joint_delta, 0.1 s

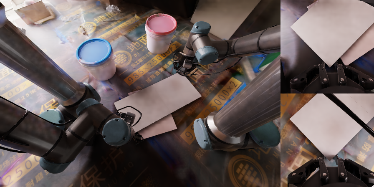R joints 94 -77 130 -139 -89 20, 401 -219 12, -7 2 -100, 28 96 0, 41. L joints -34 -102 156 -142 -87 72, -7 107 13, 7 -1 -100, -28 -96 -1, 41. Camera -64 32 651, 43 3 -90, 2 -100 -2

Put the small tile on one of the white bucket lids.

R494507480548516492499 L466489502522537464499
